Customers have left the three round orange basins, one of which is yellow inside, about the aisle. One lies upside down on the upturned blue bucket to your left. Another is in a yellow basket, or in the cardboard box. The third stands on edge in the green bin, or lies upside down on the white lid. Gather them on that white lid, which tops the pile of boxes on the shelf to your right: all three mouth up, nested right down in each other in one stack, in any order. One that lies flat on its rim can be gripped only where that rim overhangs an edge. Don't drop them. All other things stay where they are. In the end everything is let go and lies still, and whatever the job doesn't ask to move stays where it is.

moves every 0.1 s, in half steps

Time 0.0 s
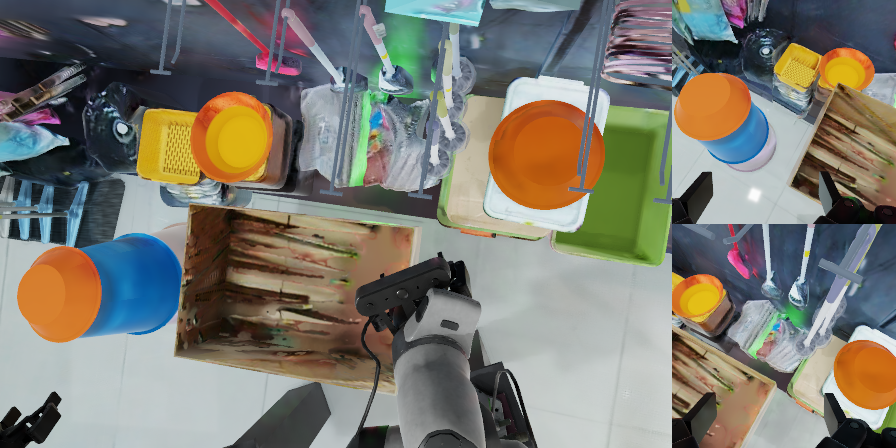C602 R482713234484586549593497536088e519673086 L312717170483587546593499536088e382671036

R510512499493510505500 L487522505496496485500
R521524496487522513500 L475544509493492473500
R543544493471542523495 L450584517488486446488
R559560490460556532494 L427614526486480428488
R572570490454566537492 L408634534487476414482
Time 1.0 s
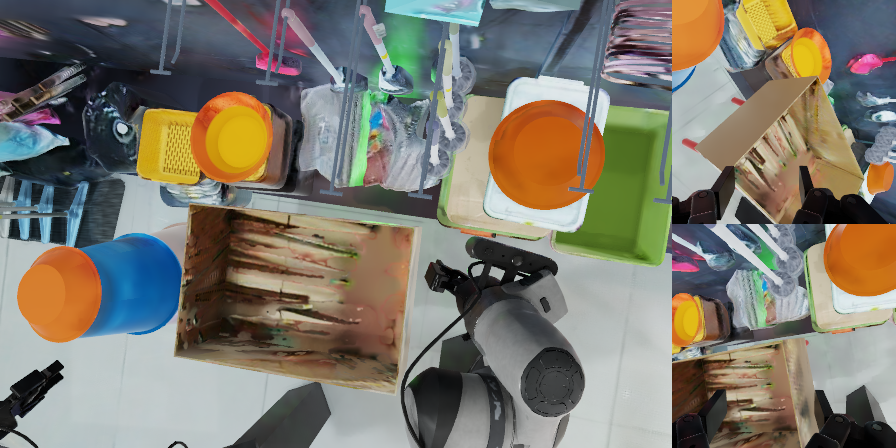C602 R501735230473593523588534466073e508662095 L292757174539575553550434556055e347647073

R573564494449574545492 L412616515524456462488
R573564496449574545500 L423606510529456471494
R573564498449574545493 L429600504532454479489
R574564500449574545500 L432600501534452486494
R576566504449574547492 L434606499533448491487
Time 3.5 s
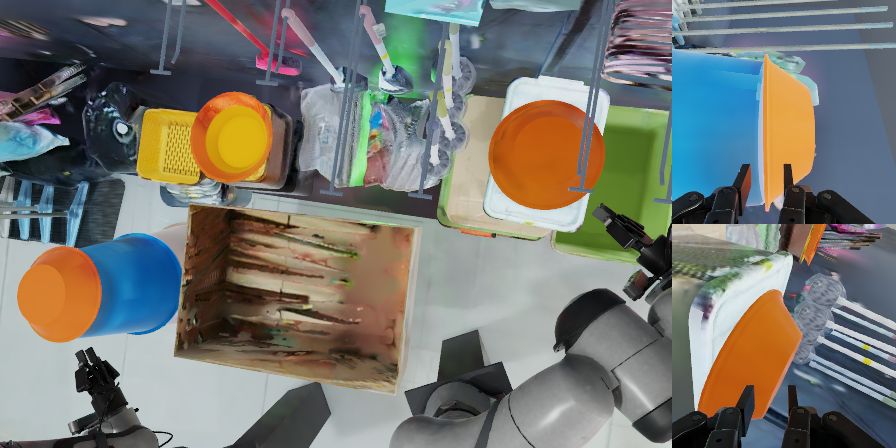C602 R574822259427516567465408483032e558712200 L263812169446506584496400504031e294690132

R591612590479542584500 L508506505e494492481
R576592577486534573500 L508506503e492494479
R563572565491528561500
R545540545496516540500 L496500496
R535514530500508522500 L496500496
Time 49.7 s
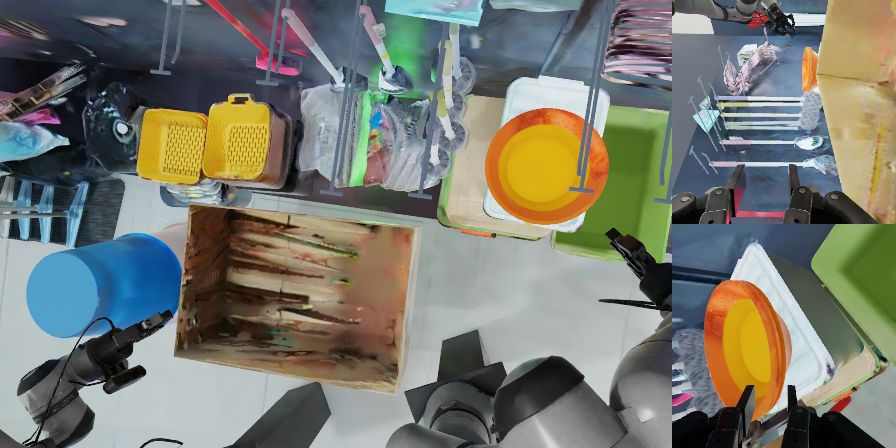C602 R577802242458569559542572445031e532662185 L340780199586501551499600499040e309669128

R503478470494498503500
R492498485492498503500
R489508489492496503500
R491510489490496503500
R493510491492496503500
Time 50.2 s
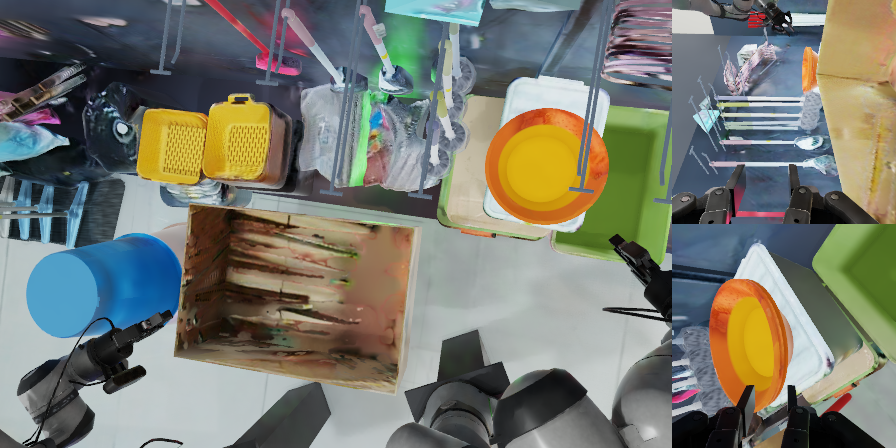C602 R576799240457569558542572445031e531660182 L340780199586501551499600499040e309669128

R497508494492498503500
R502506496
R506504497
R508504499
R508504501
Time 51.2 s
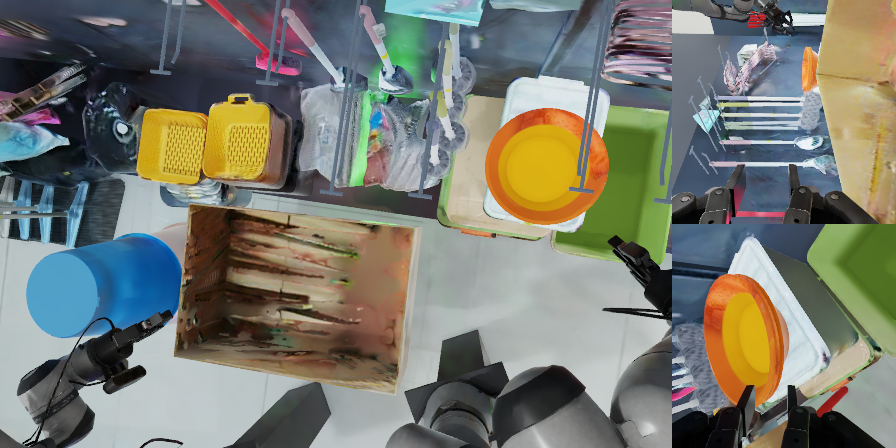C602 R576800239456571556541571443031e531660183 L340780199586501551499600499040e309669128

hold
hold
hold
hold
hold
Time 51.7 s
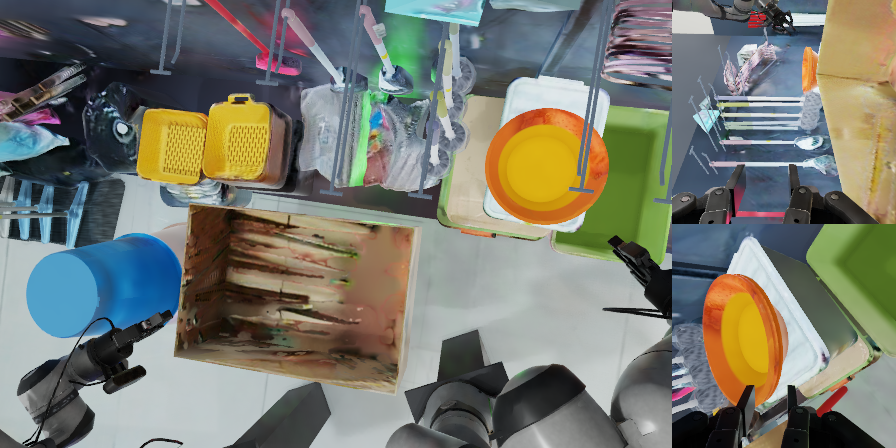C602 R576800239456571556541571443031e531661184 L340780199586501551499600499040e309669128

hold
hold
hold
hold
hold
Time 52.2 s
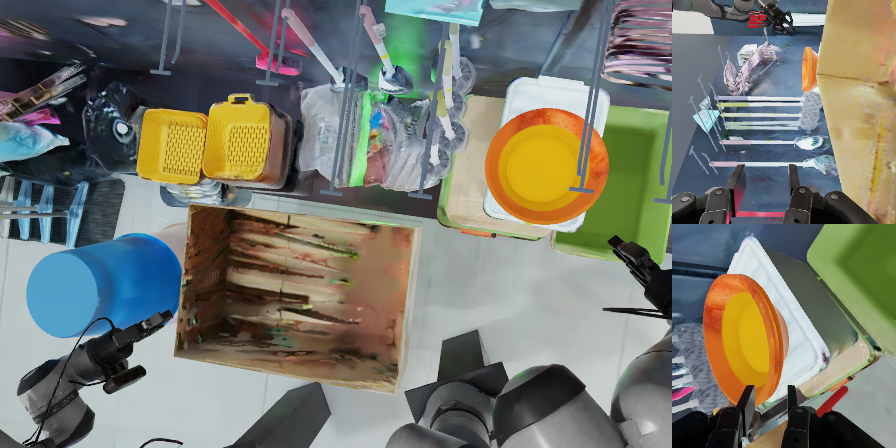C602 R576800239456571556541571443031e531661184 L340780199586501551499600499040e309669128

hold
hold
hold
hold
hold
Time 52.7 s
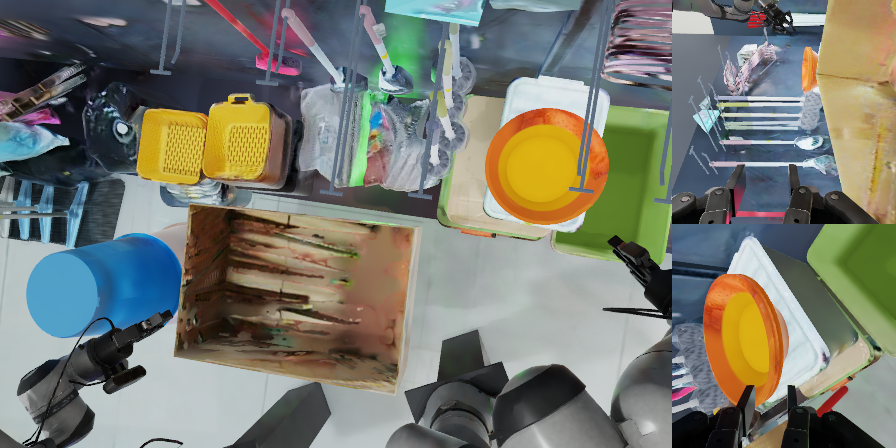C602 R576800239456571556541571443031e531661184 L340780199586501551499600499040e309669128

done
